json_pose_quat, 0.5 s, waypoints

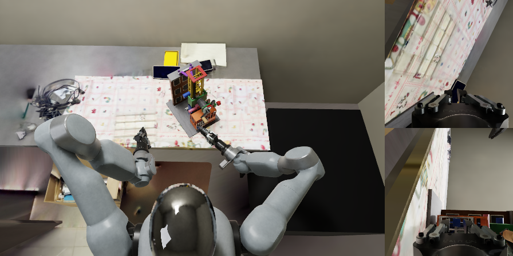R 543 -66 58, 69 72 1, -1 0 100, 27. L 493 209 170, 87 10 -48, 40 44 81, 12. Camera -1 -19 1221, 43 -1 -90, -2 -100 0
{"right": {"position": [0.543, -0.066, 0.058], "rotation": [0.267, 0.261, 0.654, 0.657], "gripper": 0.027}, "left": {"position": [0.493, 0.209, 0.170], "rotation": [0.409, 0.435, 0.742, 0.306], "gripper": 0.012}}

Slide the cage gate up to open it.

{"right": {"position": [0.545, -0.066, 0.058], "rotation": [0.267, 0.261, 0.654, 0.658], "gripper": 0.000}, "left": {"position": [0.493, 0.208, 0.170], "rotation": [0.409, 0.435, 0.742, 0.305]}}
